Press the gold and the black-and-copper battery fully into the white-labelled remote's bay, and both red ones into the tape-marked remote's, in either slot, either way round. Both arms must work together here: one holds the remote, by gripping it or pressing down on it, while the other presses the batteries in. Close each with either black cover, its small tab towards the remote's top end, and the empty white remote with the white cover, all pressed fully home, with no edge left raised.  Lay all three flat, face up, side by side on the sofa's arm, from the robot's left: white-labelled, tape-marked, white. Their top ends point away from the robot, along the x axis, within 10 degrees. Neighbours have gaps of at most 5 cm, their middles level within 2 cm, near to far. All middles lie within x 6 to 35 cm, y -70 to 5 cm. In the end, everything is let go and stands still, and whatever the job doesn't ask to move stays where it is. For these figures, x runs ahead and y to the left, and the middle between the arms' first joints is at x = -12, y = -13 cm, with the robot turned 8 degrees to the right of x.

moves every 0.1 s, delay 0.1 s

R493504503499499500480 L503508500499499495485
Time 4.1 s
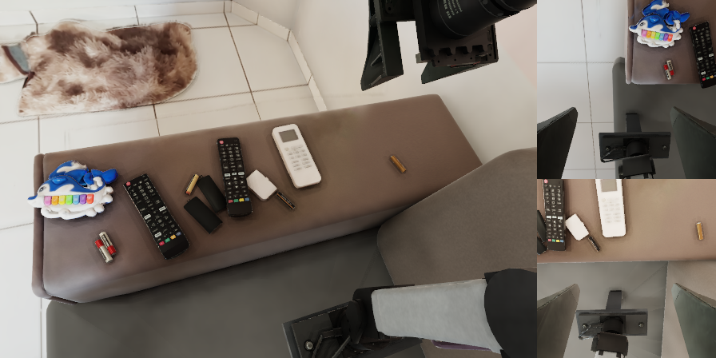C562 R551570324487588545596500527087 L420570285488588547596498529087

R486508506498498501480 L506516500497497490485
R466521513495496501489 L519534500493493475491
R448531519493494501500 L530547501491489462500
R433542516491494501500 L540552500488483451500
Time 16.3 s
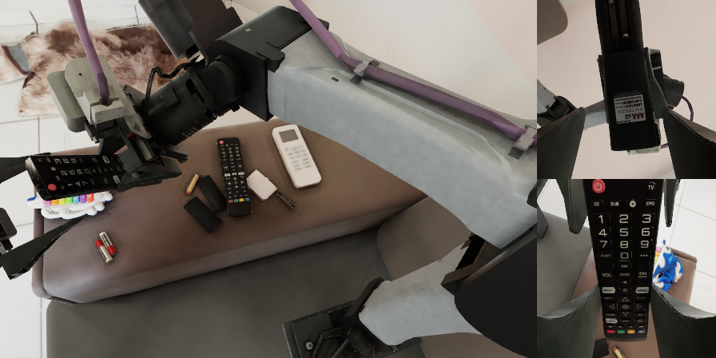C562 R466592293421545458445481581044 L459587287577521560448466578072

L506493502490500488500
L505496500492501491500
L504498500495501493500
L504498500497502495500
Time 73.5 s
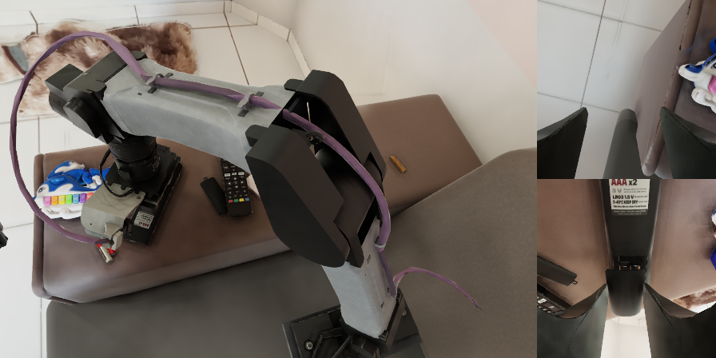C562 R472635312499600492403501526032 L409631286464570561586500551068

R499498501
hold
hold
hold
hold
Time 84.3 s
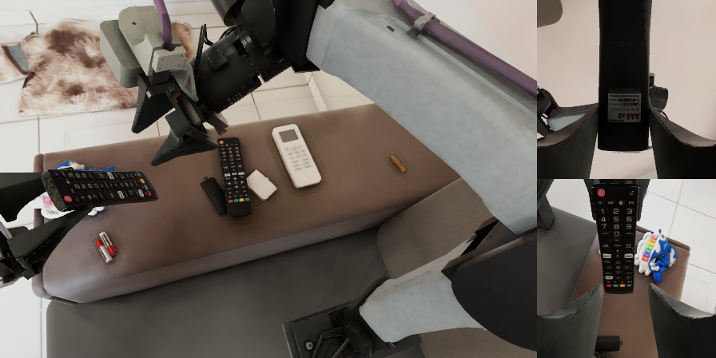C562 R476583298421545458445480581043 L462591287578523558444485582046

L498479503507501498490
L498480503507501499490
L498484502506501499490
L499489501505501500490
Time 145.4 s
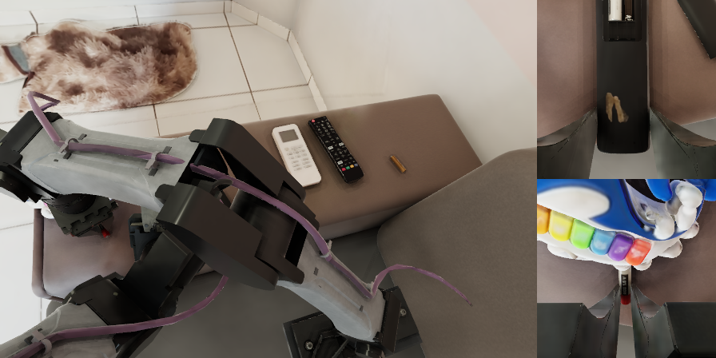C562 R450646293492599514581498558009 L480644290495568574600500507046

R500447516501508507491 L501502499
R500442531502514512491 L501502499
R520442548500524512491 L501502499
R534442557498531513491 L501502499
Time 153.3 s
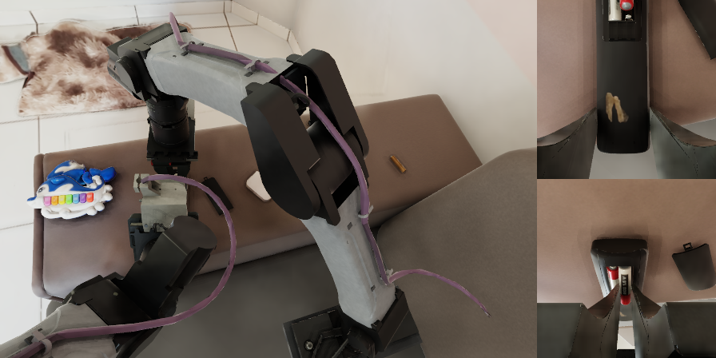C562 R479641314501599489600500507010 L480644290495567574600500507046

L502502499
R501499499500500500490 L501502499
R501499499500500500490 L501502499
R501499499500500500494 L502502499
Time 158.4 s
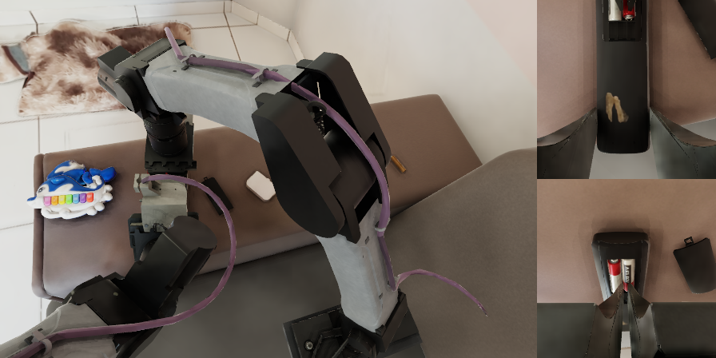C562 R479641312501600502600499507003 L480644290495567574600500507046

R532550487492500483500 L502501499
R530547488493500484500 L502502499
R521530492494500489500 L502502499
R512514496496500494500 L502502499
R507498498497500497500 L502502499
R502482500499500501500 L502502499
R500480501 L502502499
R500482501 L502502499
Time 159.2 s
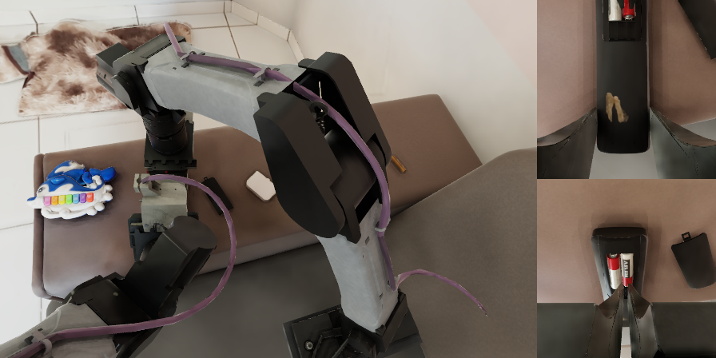C562 R479639312501600501600499507003 L480644290495567574600500507046

R502490500 L502502499
R504498498 L502501499
R505501497497500498500 L502502499
R505501497497500498500 L502502499
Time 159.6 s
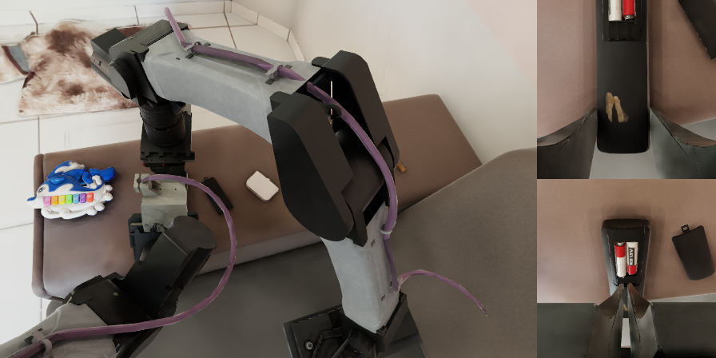C562 R478634313499600503600501507003 L480644290495567574600500507046

R504502498497500499500 L502502499
R503503499 L502502499
R503503499 L502501499
R502503498 L502502499
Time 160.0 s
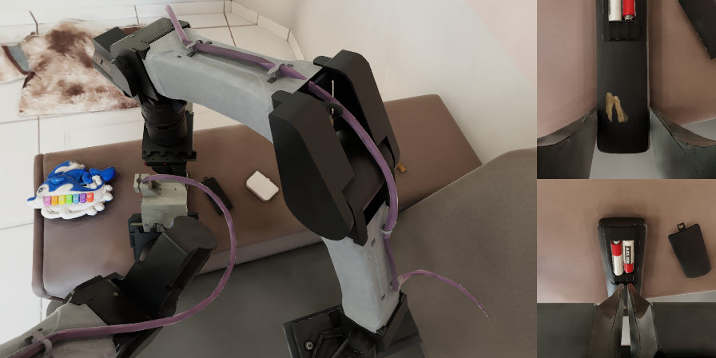C562 R479634313500600502600500507003 L480644290495567574600500507046

R501503498 L502502499
R501503498 L502502499
R501503499 L502502499
R501503499 L501502499
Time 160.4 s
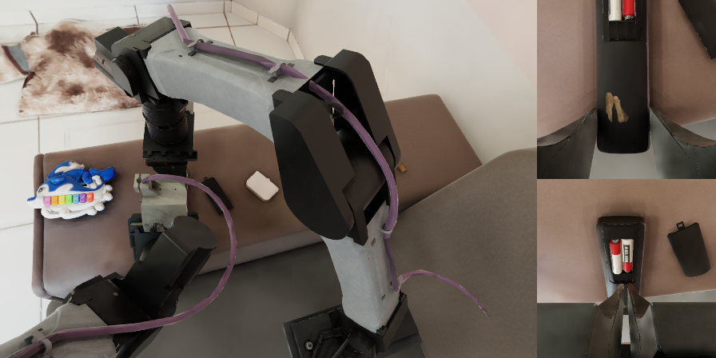C562 R479634313500600501600500507003 L480644290495567574600500507046

R501503499 L502502499
R501503499 L502502499
R501503499 L502502499
R501503499 L502502499
R501503499 L502502499
R501503499 L502502499
R501503499 L502502499
R501503499 L502502499
R501503499 L502501499
R501503499 L502502499
R501503499 L502502499
R501503499 L502502499
R501503499 L502502499
R501502499 L502501499
L502501499
L502502499
L502501499
R506499500501496500540 L501499499
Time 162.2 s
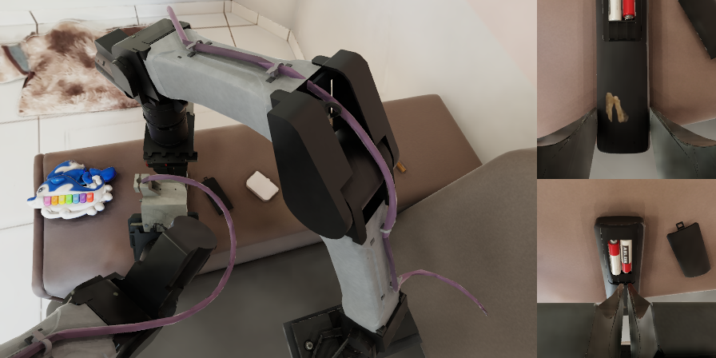C562 R479635313500600501600500507003 L480644290495567574600500507046

R512499500501491500540 L501497499501502499490
R528498501502477501526 L495493500503507498490
R538494506503465504505 L487491498503512499490
R540490507503461504500 L479491499503520500490
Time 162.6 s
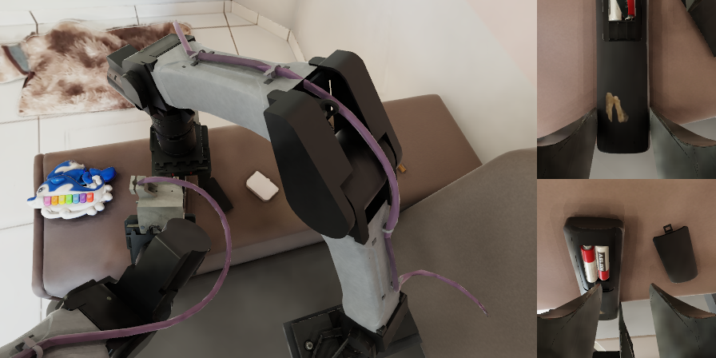C562 R486639310504600497598496519045 L478644289496567574600500506046

R534489509504462505500 L477491501503528501490
R519489508504472505500 L483493502504530502490
R509489507504481504500 L492495502504531502490
R500487508504490504500 L503498503503526501490
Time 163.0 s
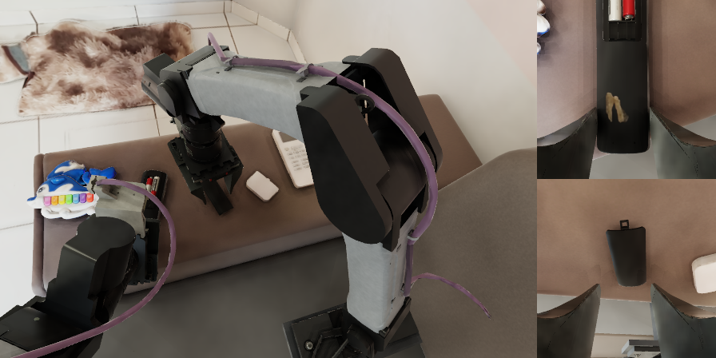C562 R498641310505600496587498549047 L466644288507566575600499491046

R497485508505494505500 L507502502502520501490
R496485508505497505500 L510503501500514501490
R496485507505499505500 L510502501498510501490
R497487506504500504500 L509502500497507501490
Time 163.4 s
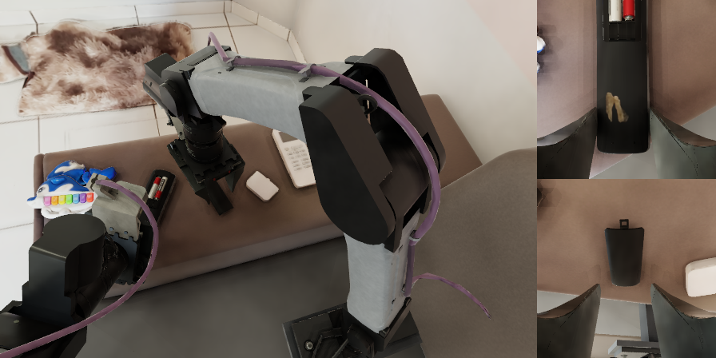C562 R498640311503600498584499555047 L466644289517565574597501477046

R498493504502500502500 L509501500497506501490
R499498502 L507500500497506500490
L506500500498505500490
L507500500499505500490
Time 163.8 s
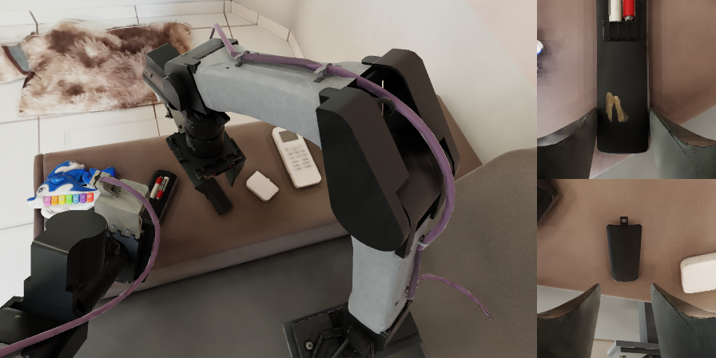C562 R498637312501600500583499555047 L466644289518566573597501476046

L507501500499506500490
L507501500499505500490
L507501500499505500490
L506501499498505500490
L506501499498505500490
L507500500499505500490
R498503502 L507500500499505500490
R498507502 L506501500499505500490
R498516502 L506501500499505500490
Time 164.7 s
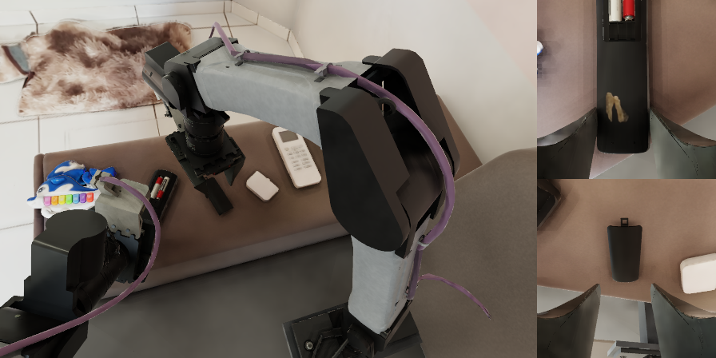C562 R497637312500600501583500555047 L466644289518566573597501475046

R498525502 L506501500499505500490
R502529499 L507501499498505500490
R507531494497500496500 L507501499498505500490
R509527491496500495500 L506500500499505500490
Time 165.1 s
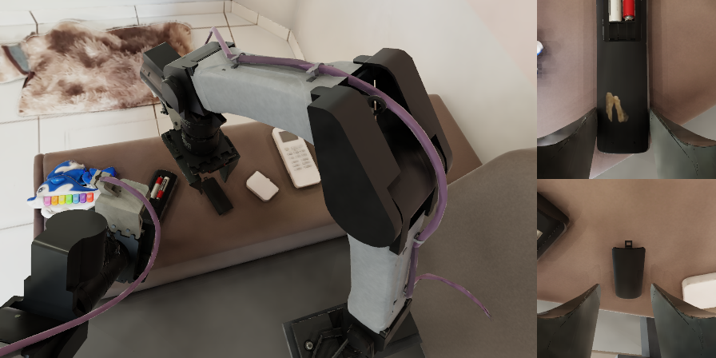C562 R494640315497600504583501555047 L466644289518566573597501475046

R509522491496500496500 L506500500499505500490
R508518492496500496500 L506501500499505500490
R508515492496500496500 L507500500499505500490
R508514492497500496500 L507501500499505500490
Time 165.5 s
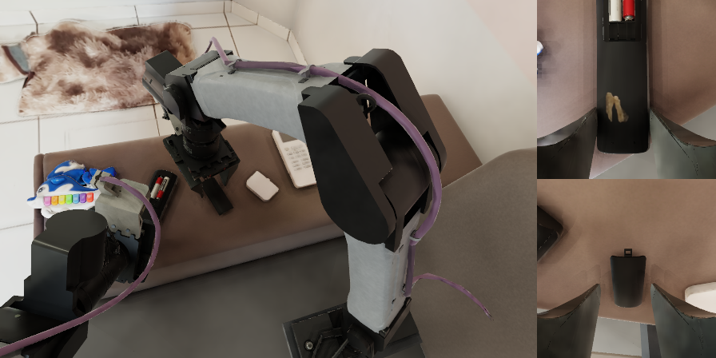C562 R495643315497600504584500555047 L466644289518566573597501475046

R508514492497500496500 L506500500499505500490
R508514492497500496500 L506501500499505500490
R506511494497500497500 L506501500499505500490
R503507496 L507501500499505500490
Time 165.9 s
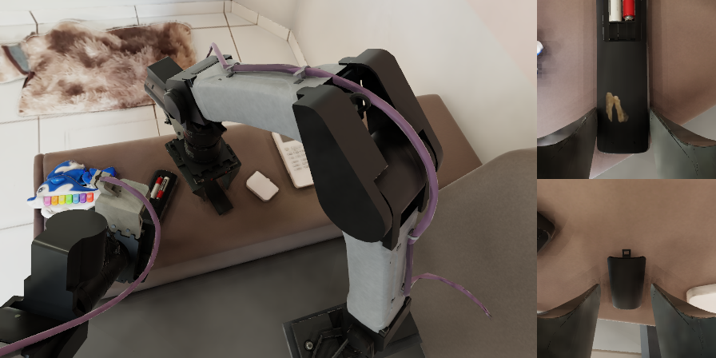C562 R496645314499600501584500555047 L466644289518566573597501475046

R501503498 L507501499498505500490
R501502499 L506501499498505500490
R501502498 L506500500499505500490
R501501498500500500460 L507500500499505500522
R501501499500500500460 L507500500499505500522
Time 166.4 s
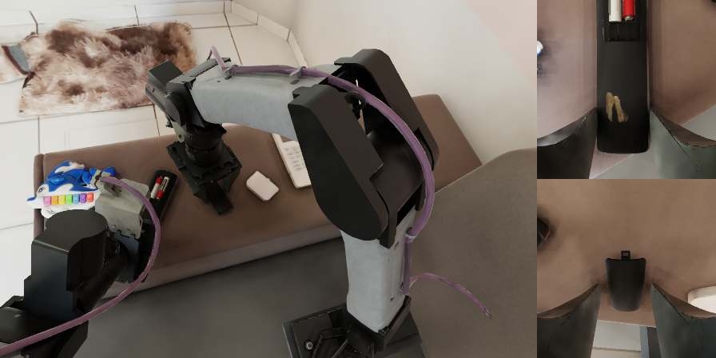C562 R497646313500600501583500555039 L466644289518566573597501475047

R501500498499500500470 L506497500499505500519
R501499498499500500470 L507494500498505499500
R501497498499500500470 L507480500499505499500
R501494499 L507468501500504499500
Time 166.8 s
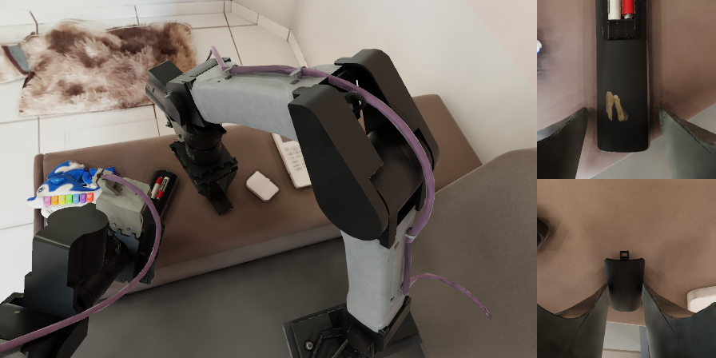C562 R497646313500600501583499555030 L466644288518569570597501474067

R501482499 L497460508504499498500
R500469500 L488452520509494497500
R495462502502493502490 L465453529513484497500
R487457506504486505490 L445458531514476498500
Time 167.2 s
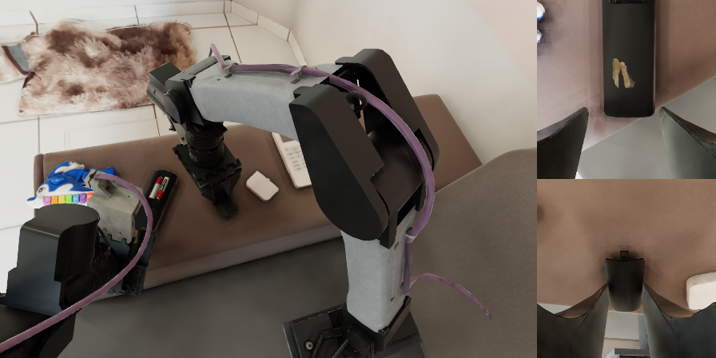C562 R499644311504600497583498555030 L461641283513576564598501479067

R485463506504470506490 L429466522512470499500
R482469506504456507490 L421469514511468501500
R479475504504442507490 L419468505512467502500
R478477503503435506490 L419467499511468503500
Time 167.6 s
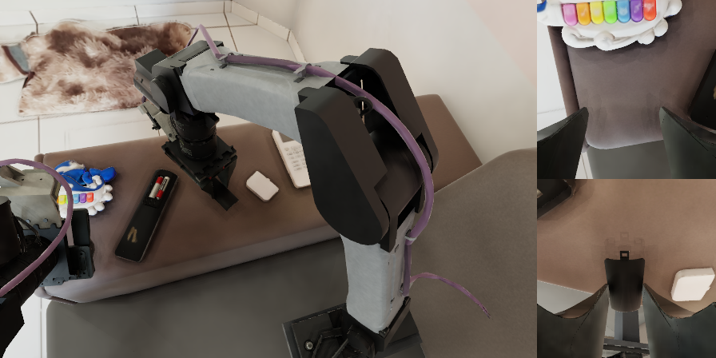C562 R497639312504600498565499576030 L437640283489575565599501516067

R476478504502431506490 L434468497511474504500
R474480505501430505490 L447469499510480505500
R470482505501429505490 L467470507510490505500
R467485503500428505490 L479470513510495505500
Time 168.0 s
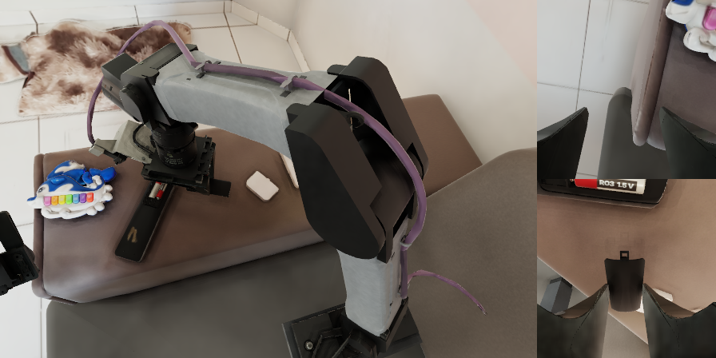C562 R491635312502600499505501600030 L418639277470575559589501545067

R464488499499428504490 L487470517510499505500
R462491496499428503490 L489470518510500506500
R460493493499429503490 L489470518510500506500
R459494490499430503490 L489470518510500506500
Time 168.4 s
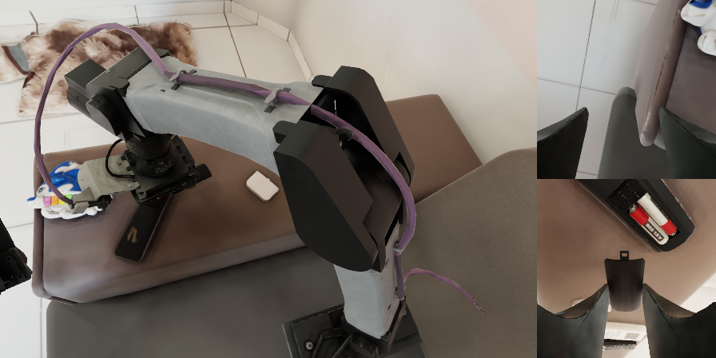C562 R482633312501600499440501580030 L417638276468575558588501548067

R464497490499442503490 L491475515508500505500
R470501490498453503490 L494485510505500503500
R480502493498469503490 L497493505
R485502495499481503490 L499497502
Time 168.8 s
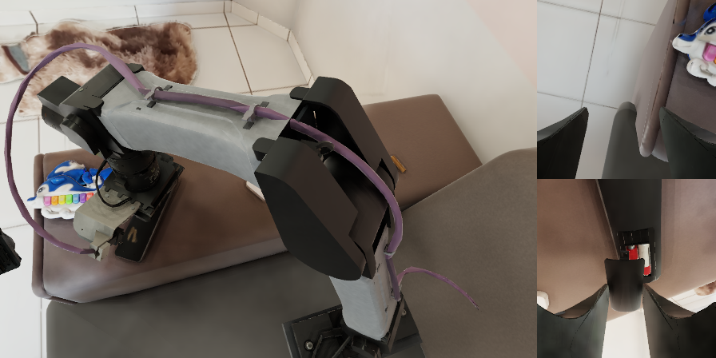C562 R474635310501600498407502537030 L414632280465569563588501548067

R489499496499490503490
R492499495499494502490
R494499494498496501490
R495499494498497501490
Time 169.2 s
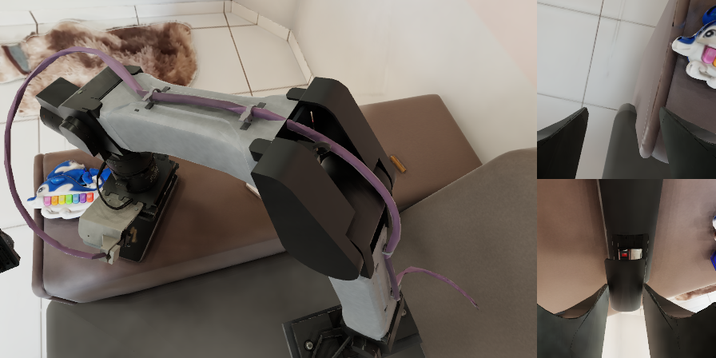C562 R472635310500600498404500527030 L414632280465568564588501548067

R495499494498497501490
R495499495
R495499495
R496498497
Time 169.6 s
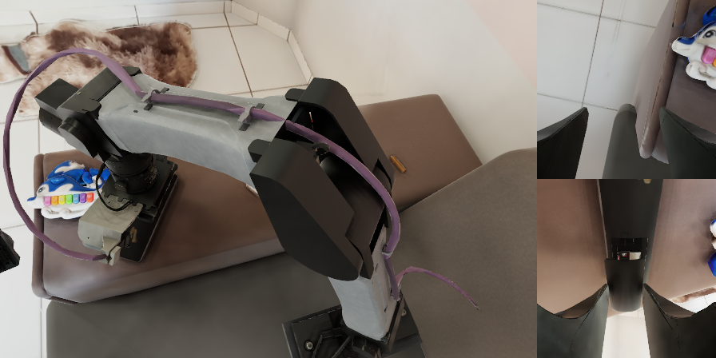C562 R472635309500600497403500525030 L414632280465568564588501548067

R497498499
R497497501
R498497501
R499498501
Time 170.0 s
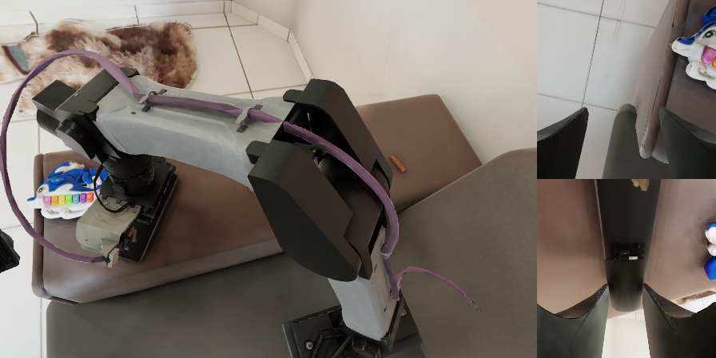C562 R471635309499600497403500525030 L414632280465568564588501548067

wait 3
R501501501
R502503502
R503507503
R504512503
R505515502
R508518501
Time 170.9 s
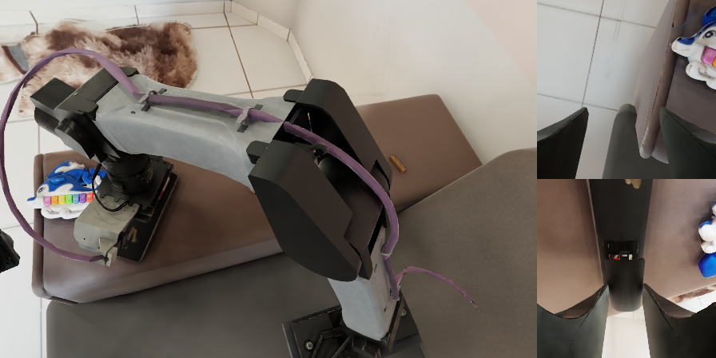C562 R470636309497600497403498524030 L414632280465568564588501548067

R509519500499501497490
R509518499499502497490
R512522496497502496490
R515526494495502494490
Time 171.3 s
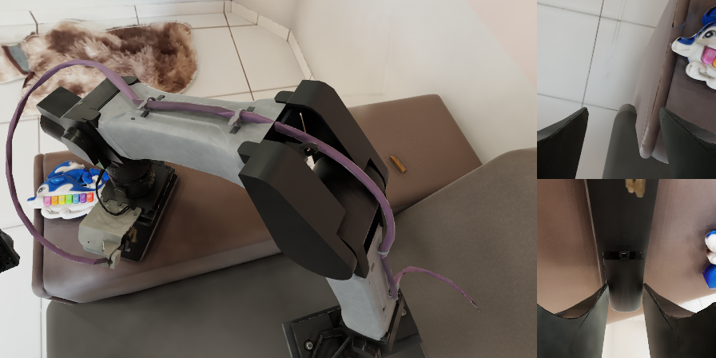C562 R470639309498600497403499524030 L414632280465568564588501548067

R518532490493501492490
R522538486491502491490
R525542484490502489490
R527543483489502489490
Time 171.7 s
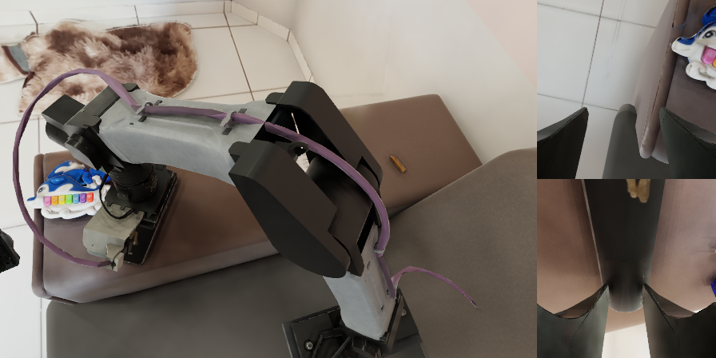C562 R471642309500600496403501524031 L414632280465568564588501548067

R526543482489502489490
R526543482489502489490
R526542482489502489490
R526542482489502489490
R525542482489502489490
R525542482489502489490
R526542482489502489490
R526543482489502489490
R526543482489502489490
R526542482489502489490
R520533487492502492514 L500500500500500500505
R515524491494502494513 L500500500500500500505
R510508497498502497511
